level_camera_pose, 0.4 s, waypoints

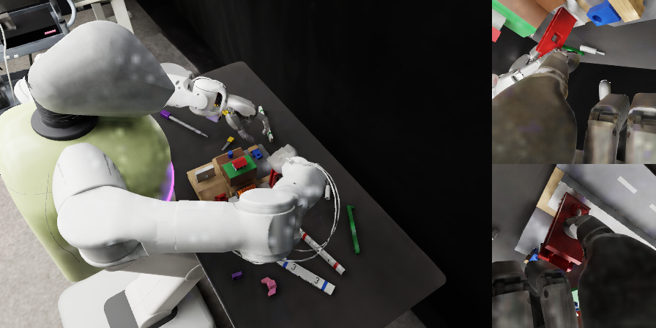R 109 929 669, 12 93 34, 31 29 -90, 24, tips -41 -76 199, -38 -107 197, -20 -74 103, 1 -77 96, 20 -84 87. L 39 894 797, 42 77 -47, 83 -12 55, 38, tips -48 69 201, -45 116 201, -20 74 102, 0 76 96, 18 82 86. Camera 1023, 0 80 60, 100 0 0
R527732417512593534531529410024t500500500i500500500m500500500r500500500l500500500 L510723449542577453583488555038t500500500i500500500m500500500r500500500l500500500

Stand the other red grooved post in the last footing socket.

R527734417511593534531530410000 L510723449543577453583488555041t500501500i500499500
